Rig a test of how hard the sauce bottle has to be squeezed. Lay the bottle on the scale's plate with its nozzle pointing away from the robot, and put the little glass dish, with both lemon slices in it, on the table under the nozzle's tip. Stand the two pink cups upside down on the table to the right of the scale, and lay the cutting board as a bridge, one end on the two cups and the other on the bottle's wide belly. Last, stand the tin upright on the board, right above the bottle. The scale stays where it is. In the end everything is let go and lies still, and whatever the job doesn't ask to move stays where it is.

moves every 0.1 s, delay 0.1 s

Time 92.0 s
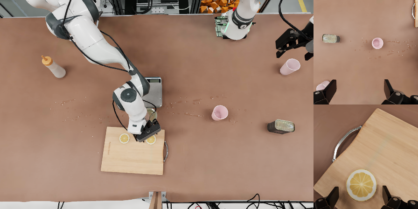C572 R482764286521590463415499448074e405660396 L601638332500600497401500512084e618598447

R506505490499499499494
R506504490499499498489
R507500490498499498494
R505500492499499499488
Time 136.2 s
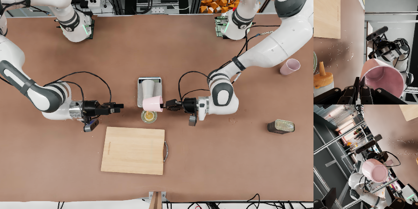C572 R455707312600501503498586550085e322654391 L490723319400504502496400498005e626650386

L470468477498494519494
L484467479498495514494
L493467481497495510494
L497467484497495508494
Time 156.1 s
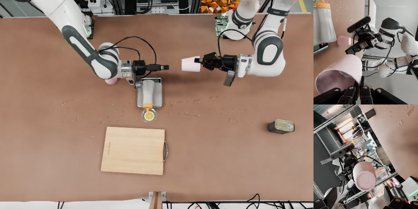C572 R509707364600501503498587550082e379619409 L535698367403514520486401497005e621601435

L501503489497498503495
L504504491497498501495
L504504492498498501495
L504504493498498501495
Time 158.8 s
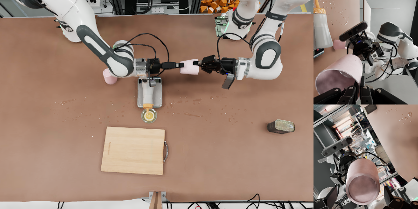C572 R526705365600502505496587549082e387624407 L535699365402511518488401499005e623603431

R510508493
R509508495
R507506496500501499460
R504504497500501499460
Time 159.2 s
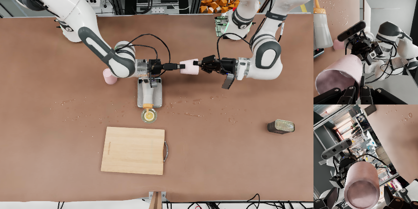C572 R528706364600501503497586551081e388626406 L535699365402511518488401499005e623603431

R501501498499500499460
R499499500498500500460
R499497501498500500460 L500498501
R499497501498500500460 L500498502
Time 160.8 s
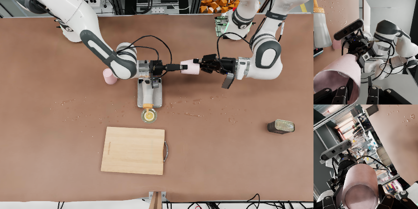C572 R530707364600500503498587549064e389627405 L535698365402511519489401499029e623603432

R497501500 L502502498
R497501500 L502503499
R497501500 L502503499
R498500500 L502503499
L501503499
L501502499
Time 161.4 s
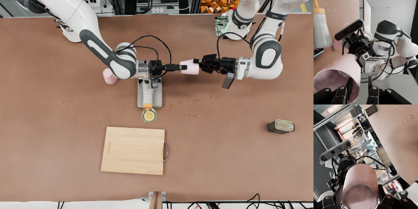C572 R529707364600501502498587549064e388627405 L535698365402512518488401500030e623602432

hold
R490500500 L510500500
R481501500 L520500500
R468500498500500503490 L533499500
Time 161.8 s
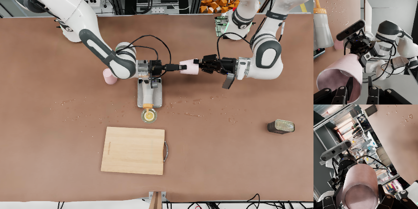C572 R528707364600501502498587550063e388626405 L536699365403513518487401500030e623602432

R459499497500499506490 L544497500
R443497494500499515490 L531506483498497495486
R431496493499497524490 L515517466495495488486
R419498492498497532490 L490528448492494480487
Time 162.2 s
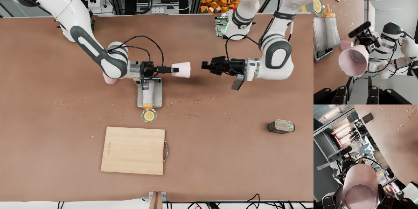C572 R516709360600509500492585552063e383620409 L547702362403518516482402501023e624602433

R412497491497497536490 L471534436490493474500
R409500491497497537490 L458537429489493472500
R408505492498498538490 L452540426489493473500
R409511491498498537490 L451545424489492475500
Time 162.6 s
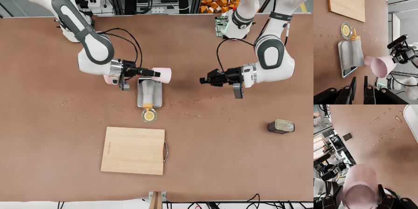C572 R491709354590543501462577551063e376608424 L543711344412547503454412508016e621603432

R411515490498498537490 L453550422490492476500
R413519488499497537490 L454556420490491477500
R415522486499497537490 L454560418490490478500
R418527485499497537490 L455563417489489478500
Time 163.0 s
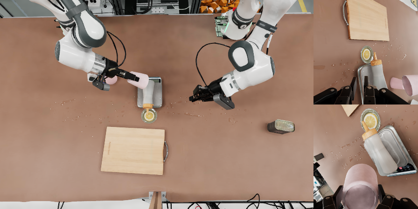C572 R459713349563578501432554550063e371602436 L531721320434573484425435514016e613609420

R421531485499497537490 L456566418489489477500
R426541486499497537490 L456568419488488476500
R430549487500497537490 L457569419487488475500
R441555488500497533490 L459567423487489476500
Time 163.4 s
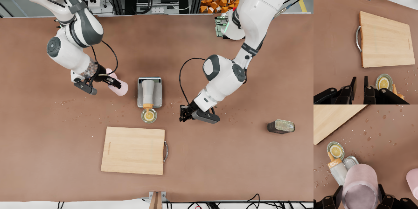C572 R434723345528596499417525550063e369601436 L521733298457584466410457509016e596623409

R452561487501496530490 L462566426486491476500
R471560488501496522490 L471560438488494480500
R485558488502496515490 L480556451492496483500
R498550487501495509490 L491548468496498488500
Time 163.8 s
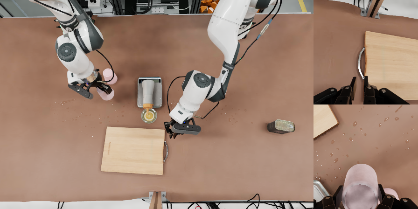C572 R420737345504600500414503551063e370604430 L510742280476584451403475505016e576640407

R504544486500495505490 L501540480499499491500
R507531486500495503490 L507533489501500493500
R508520486500495503490 L509529495503501494500
R508512486499495503490 L509528499503501495500
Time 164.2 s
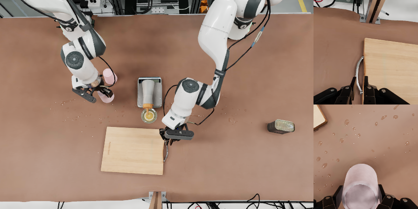C572 R419746345501600501414501551063e372606424 L508744275479583448402478504016e570649405

R508508486499495503490 L508529501503501495500
R508508488499496503490 L507528500502500496500
R507509489499496503490 L505523499502500497500
R506509490500496502490 L502514498
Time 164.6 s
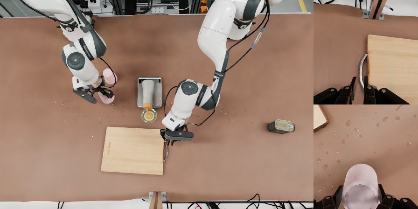C572 R419746343500600500413500550063e372607423 L510750276482585451402482504016e570651404

R505508492500497501490 L500505498
R502506495 L499498499
R500503497 L500495500
L500495502
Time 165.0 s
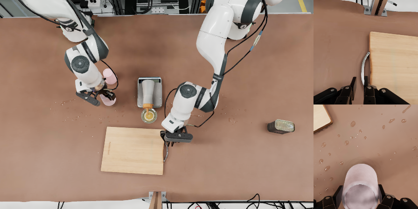C572 R421749341499600500412499548063e374609420 L510753275483585451402483504016e570654404

R499497501 L501497503
R499496502 L502498503
R499496503 L502499503
R499496503 L502499503
R499496503 L502499503
R499496503 L502499503
R498496503 L502499503
R498496503 L502499503
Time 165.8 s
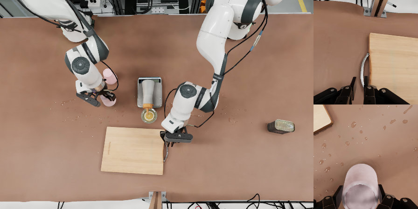C572 R421749340499600500412499548063e374609419 L510752274483585451402483504016e570654404

R498497503 L501500504
R498499504 L501500503
R498500504 L500500503
R498501504 L499500503
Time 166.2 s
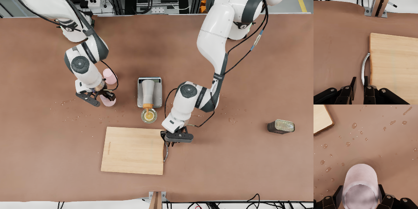C572 R421748340499600499412500547063e374609420 L510752275483586451402483504016e570653404

R499501503 L498500502
L498501502
L498500501
hold
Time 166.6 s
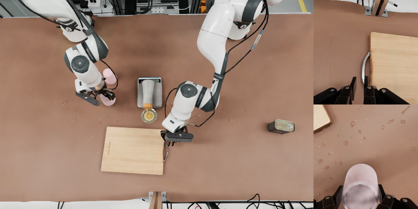C572 R420748341499600500412499547063e373609420 L510752275483586451402483504016e570653404

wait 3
R500506498 L499508495
R500512497 L498516491499501500500
R500516497 L497521488
R500520496 L496526484
R500523495 L494527480
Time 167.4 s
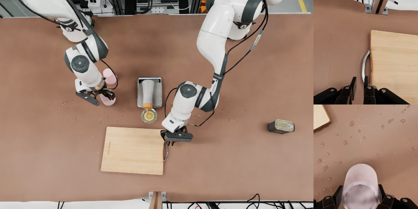C572 R420749342499600500412499547063e373609420 L510754276483586452402483504016e570654403

R501525494 L492526476
R501522494 L492520478
R501518494 L493514481
R501514493500500500519 L494509485
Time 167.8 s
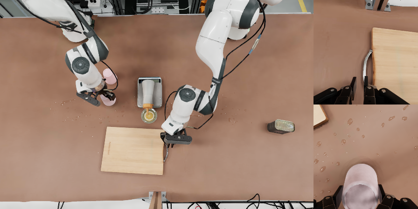C572 R420752342500600500412500548063e374610419 L510759274484586452401484504016e570659402

R501511493500500501519 L494506487
R502510493500500501519 L495505489
R502509493500500501513 L494503489
R503508493 L492498489
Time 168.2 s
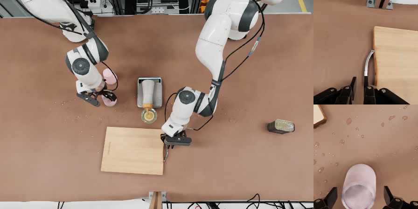C572 R420754342499600500412499548082e374611418 L511762273484587452401484504016e570662400

R503505494 L490492491498501502500
R502503496 L490488493
R501500498 L492488497
L496492499
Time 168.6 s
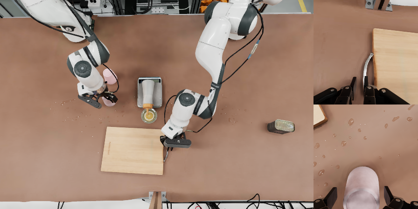C572 R420756340499600500412499547082e375612416 L509762270483586451402483505016e571666399

R500497501 L500497501
R499497502 L502500502
R499498502 L503501503
R499498503 L503501503
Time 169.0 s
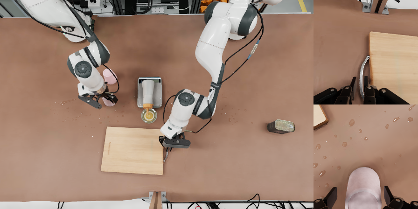C572 R421756340499600500412499548082e375612415 L508761269482585451402482505016e571666399

R498488502 L503501503
R498478502 L503501503
R498463502 L502501503
R499451503 L502500502
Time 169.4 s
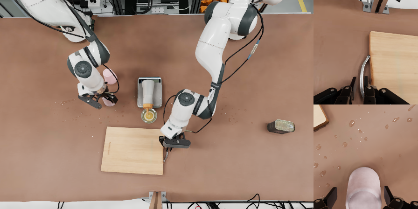C572 R421755340499600500412499548082e375612416 L508761270482585451402482505016e571666399

R515443500495498499500 L501499502
R532441498491497498500 L500498502
R556446494485494499500 L500497501
R571452491481493500500 L500497501
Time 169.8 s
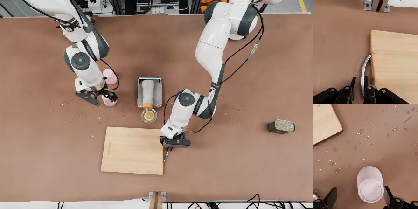C572 R425740337499600493411502546082e374608423 L509762270482586451402483505016e571666399

R581458489477492500500 L500497501
R585462488475491500500 L500498501
R583463491474491501500
R583463493474491502500
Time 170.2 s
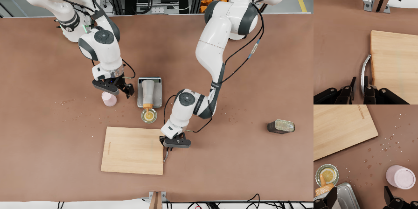C572 R449727334498595469408510537082e379606429 L509761270482586451402482505016e571665399

R584464499473491502500
R585465504473491503500
R583468514472492505500
R582469522472492506500
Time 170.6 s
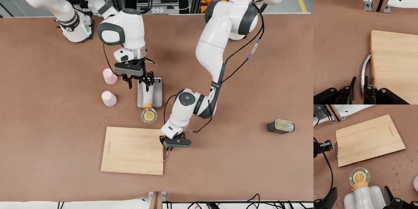C572 R477712337501579439404518522082e387607434 L509761270482586451402482505016e571665399

R578470533471493507500
R574472541471493507500
R566474551471494508500
R560477559472494508500
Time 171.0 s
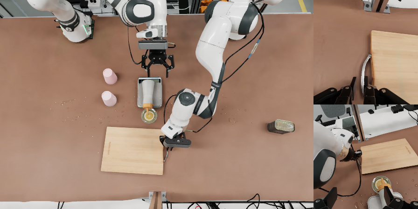C572 R496702348501559419402517511082e396610439 L509761270482586451402482505016e571665399

R551480568473495509500
R544483574474496509500
R535485578475497509500
R530487580476498510500
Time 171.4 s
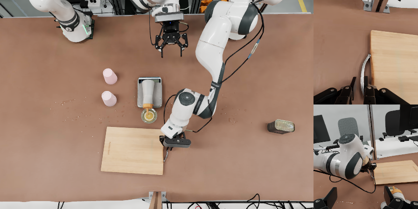C572 R512692373503528404401511500082e406614449 L509761270482586451402482505016e571665399

R525490575478499510500
R522493571480500509500
R517498553485501508500
R512503539489501507500
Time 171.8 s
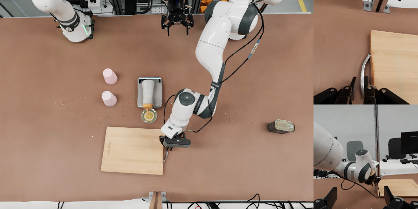C572 R518686395504506400400505497082e412618457 L509761270482586451402482505016e571665399

R507507518495502506500
R504508504499502505500
R501508496501502505500
R500508495501502505500
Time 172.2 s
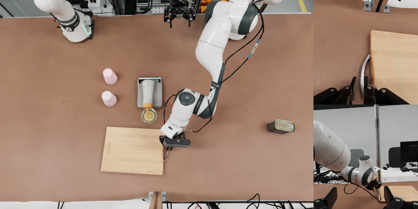C572 R520685403503498400400504497082e417622461 L509761270482586451402482505016e571665399

R499509495502501505500
R499510496502501506500e504504492
R499510496502501505500
R500508497502501504500
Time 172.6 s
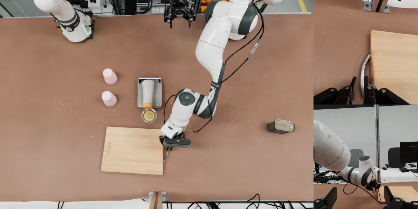C572 R520686403503498400400503497082e417623461 L509761270482586451402482505016e571665399

R501505499
R501501501
R501499502
R500498502
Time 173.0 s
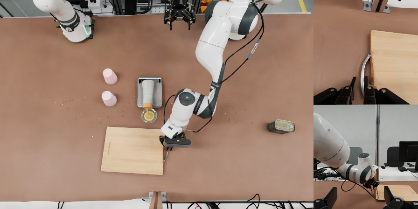C572 R520688402502500400400500498082e418623459 L509761270482586451402482505016e571665399

hold
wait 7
L498504498
L498507496
L497510493
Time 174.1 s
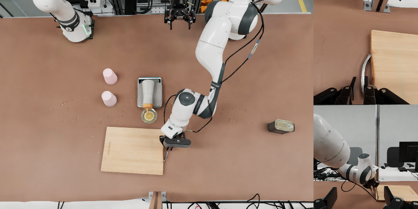C572 R520687402502500400400500498082e418623459 L509762270482586451402483505016e571665399

L496512491
L494511489
L495510489
L495508489
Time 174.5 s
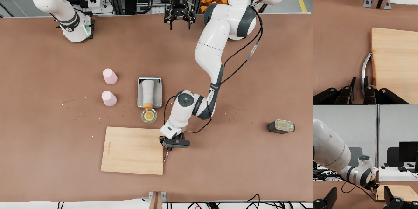C572 R520687402502500400400500498082e418623459 L508765270483585451402484506016e570669399

L497507489
L498504491
L500502492
L500500494
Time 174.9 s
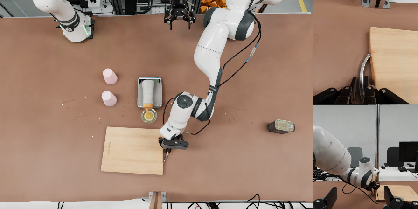C572 R520687402502500400400500498082e418623459 L507767268482585450402484507016e571672398

L501499495
L501499496502498501500
L501499496502498501500
L501500496
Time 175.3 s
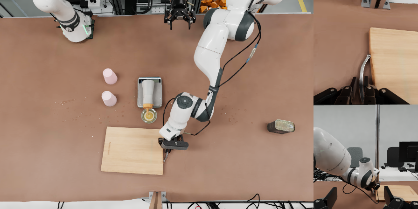C572 R520687402502500400400500498082e418623459 L507767268482585450402484507016e571673398

L500500497
L499501499
L498502500
L498501502
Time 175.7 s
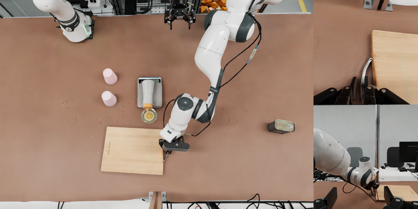C572 R520687402502500400400500498082e418623459 L508767266483585451402483505016e572675397

L498500502
hold
hold
hold
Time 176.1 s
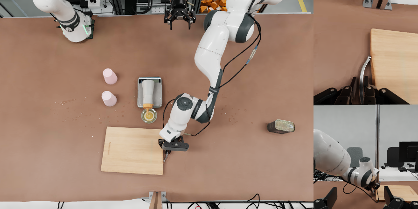C572 R520687402502500400400500498082e418623459 L507767267482585451402483505016e572675397

hold
hold
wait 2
L499499501500500500483
L499500501500500500483
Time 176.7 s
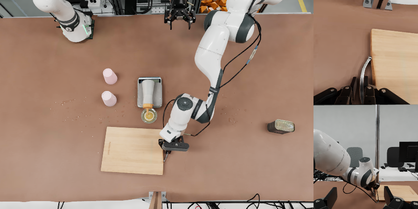C572 R520687402502500400400500498082e418623459 L507767267482585451402483505016e572675397

L499500501500500500484
L500500501500500500491
L500500501500500500491
L500500501500500500491
L508494500500500498491
L516487499500500495491
L526477499500500492491
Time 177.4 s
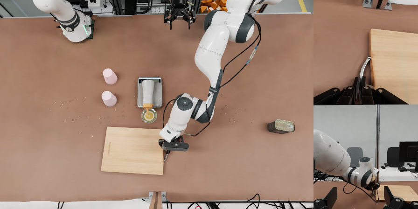C572 R520687402502500400400500498082e418623459 L507767267482585451402483505008e572675397

L535468498500500490491
L546456498499499486491
L553447499499499484491
L558439501499499481491
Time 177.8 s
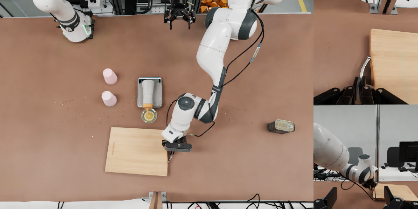C572 R520687402502500400400500498082e418623459 L514762265489586450401491506008e572669397

L561433503499499480491
L562430504499499479491
L562428505499499478491
L560428505499499477491
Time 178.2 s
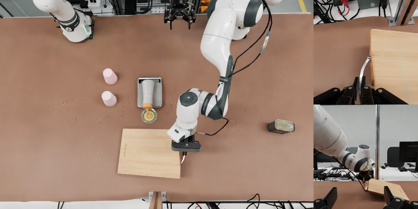C572 R520687402502500400400500498082e418623459 L530746263506586449401510506008e572656401

L558428505499500477491
L555427505499500476492
L553427504499501475492
L551425504499501472492
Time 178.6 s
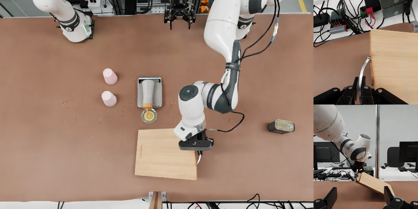C572 R520687402502500400400500498082e418623459 L548725263529581449407536504008e571646406

L549424503499502471492
L544426502499502470492
L539428501499502469492
L533433500499502468492
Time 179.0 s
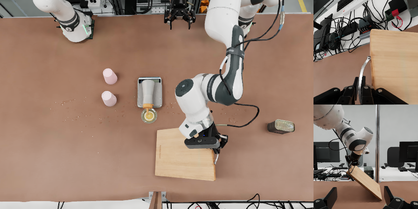C572 R520687402502500400400500498082e418623459 L561709264548571448419558503008e570642409

L529436498498502468492
L524443496498502467492
L521449495498502466492
L517457494498502465492
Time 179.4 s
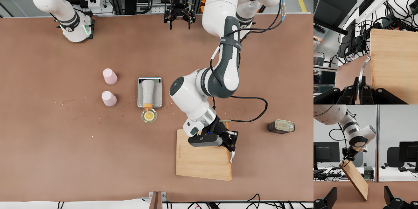C572 R520687402502500400400500498082e418623459 L570694265566554448438578503008e568642411

L514462493497502465492
L511468494498502466492
L510471495498502467493
L506458496499502473492
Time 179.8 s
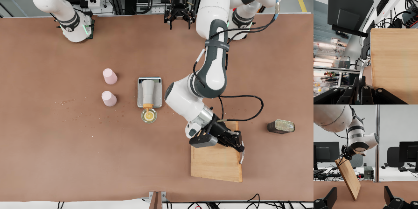C572 R520687402502500400400500498082e418623459 L576688264579530446465594501007e565648411

L504443497499501480492
L501427499500501486493
L500413500500500491492
L499405501500500493493
